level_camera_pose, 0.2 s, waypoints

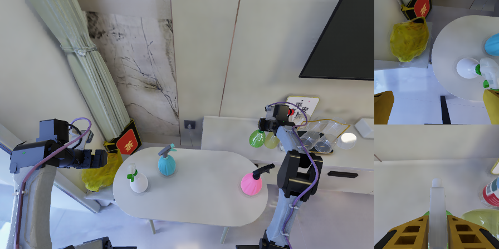R 418 710 645, 5 69 72, 100 2 -10, 15. L -371 556 335, -2 88 47, 100 1 3, 93. Camera 867, -1 74 67, 100 1 0
R605677411505569572600502490015 L407639334498588547600501503093

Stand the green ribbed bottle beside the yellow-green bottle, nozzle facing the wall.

R608680412508568573599501488051
